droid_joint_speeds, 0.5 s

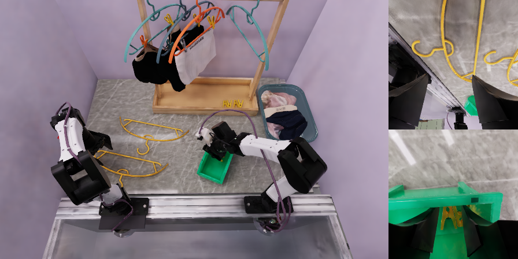R joints 40 88 42 -13 -8 -22, 241 -88 39, 31 44 -84, 89 -45 10, 36. L joints 31 81 65 -76 0 -40, 184 386 138, -1 -1 -100, 94 -33 -1, 69. Camera -192 22 954, 52 -2 -85, -2 -100 1

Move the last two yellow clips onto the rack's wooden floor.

[0.00, 0.08, 0.00, 0.01, 0.00, 0.00, 0.60, 0.00, 0.00, 0.00, 0.00, 0.00, 0.00, 0.19]
